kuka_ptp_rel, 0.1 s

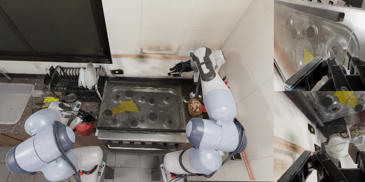R joints 3 -3 -15 -110 48 105 -93, 579 -243 443, 19 70 -69, -93 35 11, 48. L joints 11 -14 19 -160 -41 114 41, 293 294 173, -1 -74 -67, -27 64 -71, 23. Camera -95 -1 1251, 53 -1 -85, 3 -100 3

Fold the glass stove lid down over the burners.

R: PTP_REL {A1 0.18, A2 0.22, A3 0.19, A4 -1.16, A5 -2.05, A6 -0.13, A7 -2.79}
L: PTP_REL {A1 -0.46, A2 0.45, A3 0.11, A4 -1.24, A5 -1.34, A6 2.45, A7 2.47}
L: GRIP(0.0)
